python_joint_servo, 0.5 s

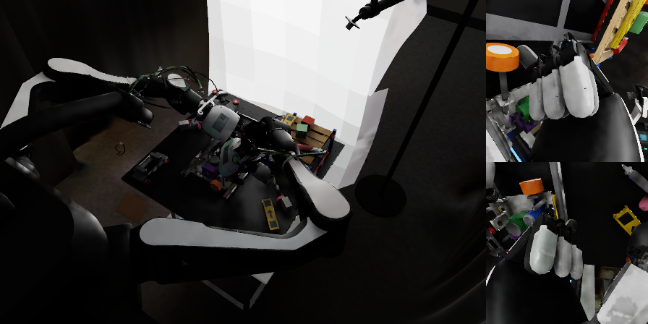R joints -10 -66 63 31 -56 -152, 389 -124 65, -11 -43 -89, 11 -90 42, 79, tips 33 122 72, 35 19 80, 23 74 6, 39 72 -7, 54 70 -19. L joints 24 -81 93 99 -49 18, 503 46 31, -9 1 -100, -4 -100 -1, 32, tips 36 -102 74, 36 -44 77, 19 -74 13, 34 -73 -1, 49 -73 -14. Camera -164 -429 899, 55 34 -77, 53 -85 0
right.servo_j([-0.178, -1.150, 1.096, 0.546, -0.975, -2.655])
right.gripper.move(0.079)
right.move_thumb(0.033, 0.122, 0.072)
right.move_index(0.035, 0.019, 0.080)
right.move_middle(0.023, 0.074, 0.006)
right.move_ring(0.039, 0.072, -0.007)
right.move_little(0.054, 0.070, -0.019)
left.servo_j([0.410, -1.409, 1.629, 1.731, -0.849, 0.314])
left.gripper.move(0.032)
left.move_thumb(0.036, -0.102, 0.074)
left.move_index(0.036, -0.044, 0.077)
left.move_middle(0.019, -0.074, 0.013)
left.move_ring(0.034, -0.073, -0.001)
left.move_little(0.049, -0.073, -0.014)

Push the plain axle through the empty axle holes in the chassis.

right.gripper.move(0.085)
left.servo_j([0.417, -1.386, 1.585, 1.726, -0.829, 0.318])
left.gripper.move(0.000)
left.move_thumb(0.036, -0.103, 0.074)
left.move_little(0.048, -0.073, -0.014)
